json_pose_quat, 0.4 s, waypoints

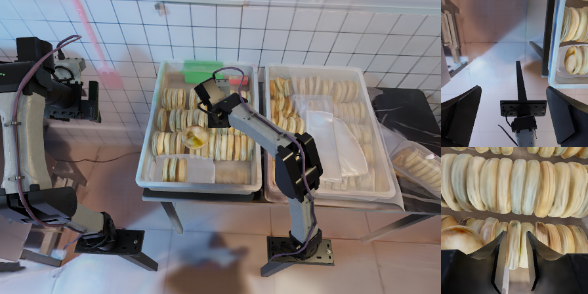R 400 -26 144, 62 3 -78, 7 -100 1, 25. L 273 353 316, 47 -1 -88, -1 -100 0, 87. Camera -159 -44 922, 51 1 -86, 4 -100 2
{"right": {"position": [0.400, -0.026, 0.144], "rotation": [0.006, -0.943, -0.034, -0.331], "gripper": 0.025}, "left": {"position": [0.273, 0.353, 0.316], "rotation": [0.003, 0.970, -0.002, 0.243], "gripper": 0.087}}

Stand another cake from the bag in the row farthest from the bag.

{"right": {"position": [0.349, -0.001, 0.170], "rotation": [-0.004, -0.936, -0.012, -0.353], "gripper": 0.026}, "left": {"position": [0.272, 0.352, 0.316]}}
